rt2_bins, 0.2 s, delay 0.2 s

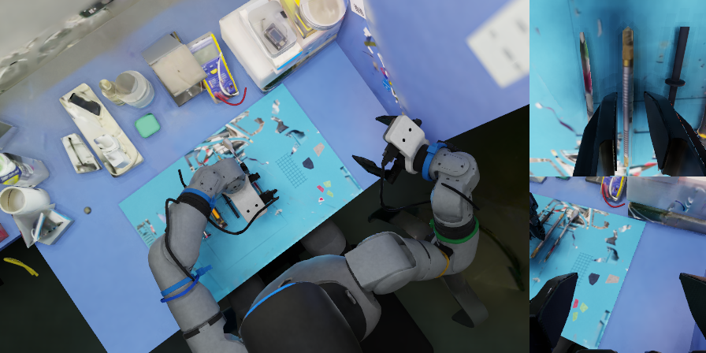R 158 -278 192, 73 32 -60, 36 -93 -5, 82. L 234 -25 32, -15 1 -99, 2 100 0, 20. Camera 168 -44 984, 6 -4 -100, -59 -81 0

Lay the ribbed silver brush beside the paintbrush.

0 128 128 128 128 128 128 0 128 128 146 128 127 128 91
